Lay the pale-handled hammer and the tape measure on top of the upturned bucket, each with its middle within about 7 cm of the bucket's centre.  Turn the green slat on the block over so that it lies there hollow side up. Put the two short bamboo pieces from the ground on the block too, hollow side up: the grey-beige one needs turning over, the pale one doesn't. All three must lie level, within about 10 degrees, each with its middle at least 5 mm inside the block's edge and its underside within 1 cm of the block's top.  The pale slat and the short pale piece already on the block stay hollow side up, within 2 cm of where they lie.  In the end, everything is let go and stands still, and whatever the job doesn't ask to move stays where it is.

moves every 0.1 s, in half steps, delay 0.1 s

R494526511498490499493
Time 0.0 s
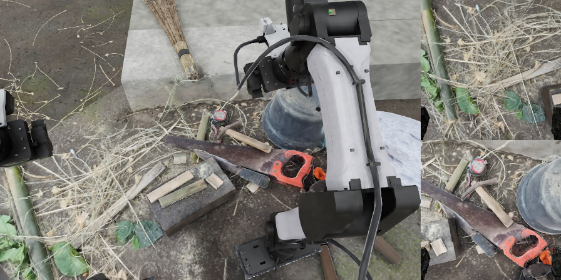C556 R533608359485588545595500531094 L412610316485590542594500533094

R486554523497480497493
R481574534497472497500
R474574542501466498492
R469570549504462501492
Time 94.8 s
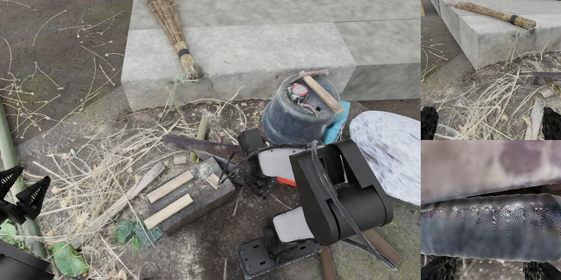C556 R531694336500598519588509454053 L402635319537517591593494464080

R501504503
R501504503
hold
hold
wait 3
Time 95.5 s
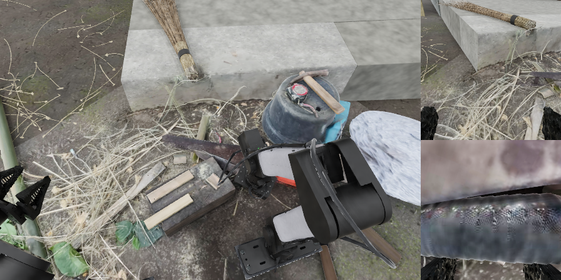C556 R531694336499598519588509454053 L402635319537517591593494464081

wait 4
R499502502
R499504502500502500495
R499506502500502500495
R499504502500502500491
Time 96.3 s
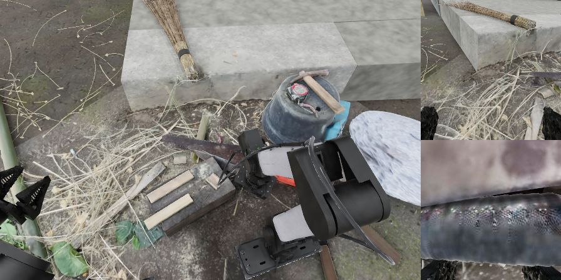C556 R531695336500598518588509454050 L402635319537517591593494464081

R499504502502502501492
R499502502502502501491
R499500502502502501491
R499500502502502501491
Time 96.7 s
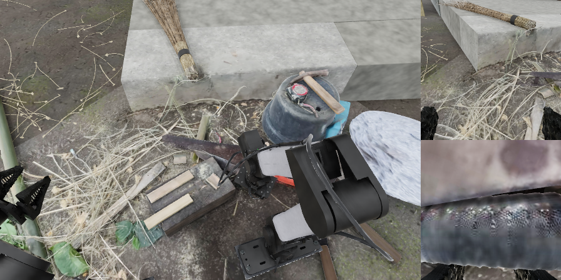C556 R531696336500598518588509454038 L402635319537517591593494464081

R499500502502502501491
R499500504502502501491
R499500502502502501495
R499500502502502501495
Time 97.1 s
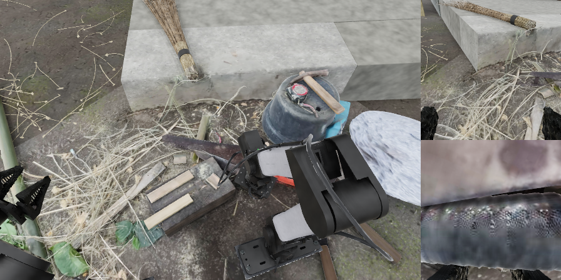C556 R531696336500598518588509454034 L402635319537517591593494464081

R499498504502502501495
R499500502502502501505
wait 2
R494498498499516502500
R491498495497532503500
R487496489494544504500
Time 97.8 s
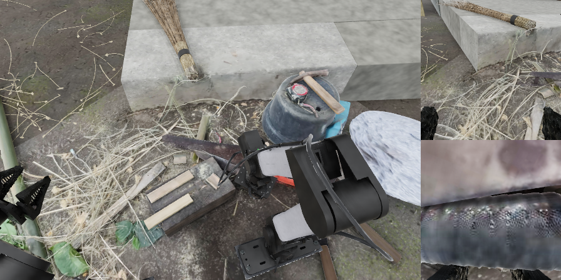C556 R531696336500598518587509452034 L402635319537517591593494464081

R485496487492552506500
R483496488491556508500
R482494490489558507500
R480496489489558509500
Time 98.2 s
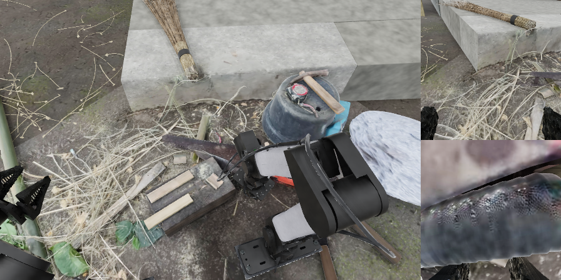C556 R530696335502598518574510434033 L402635319537517591593494464081

R480496489488558511500
R480496489490558511500
R478496491490558511500
R477496493492558510500
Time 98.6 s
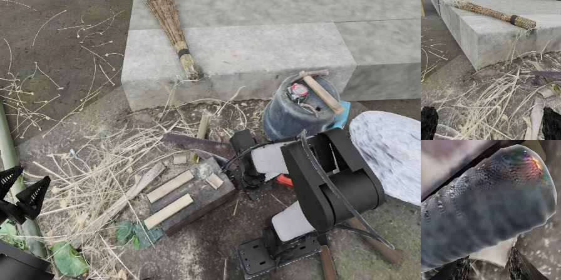C556 R529696335504599515554511416032 L402635319537517591593494464081

R477496495492556510500
R478496497493558508500
R479496500493558508505
R481496500496556507500
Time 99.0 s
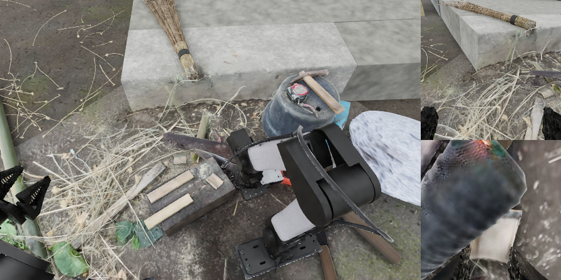C556 R528696335505599512530510405031 L402635319537517591593494464081

R481496500498554506500
R485494495498538506500
R489494490497524503500
R491494489497514503500
